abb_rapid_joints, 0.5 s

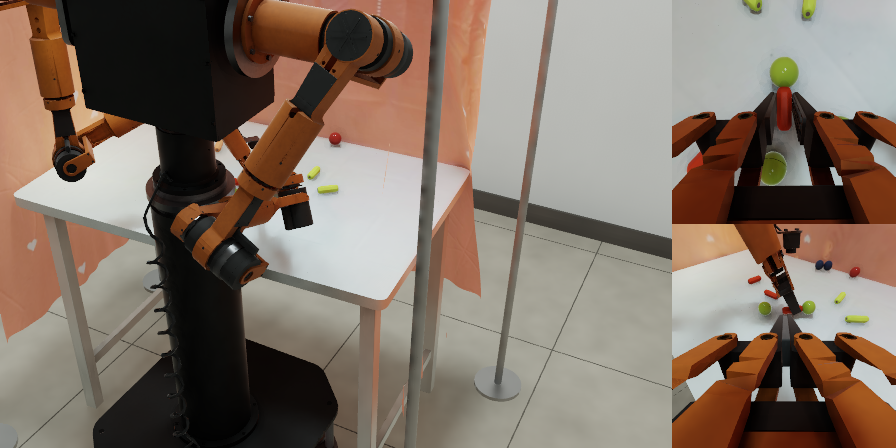R joints 62 -113 -91 -98 42 43 -87, 280 25 102, 61 59 -53, 70 -72 0, 0. L joints -83 -97 134 -112 4 87 -1, 386 98 32, 25 -36 -90, -64 -76 12, 17. Camera -1054 -867 1056, 74 39 -55, 47 -88 0
T_ROB_R: MoveAbsJ [61.6,-113.5,-90.9,-98.2,42.3,43.2,-86.6], vmax, fine, tool0;
T_ROB_R: g_MoveTo 0.0;
T_ROB_L: MoveAbsJ [-83.3,-96.6,133.6,-112.5,3.6,86.7,-1.4], vmax, fine, tool0;
T_ROB_L: g_MoveTo 17.2;

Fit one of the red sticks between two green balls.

T_ROB_L: MoveAbsJ [-77.3,-98.8,132.8,-115.0,8.7,81.6,-17.1], vmax, fine, tool0;
T_ROB_L: g_MoveTo 12.0;
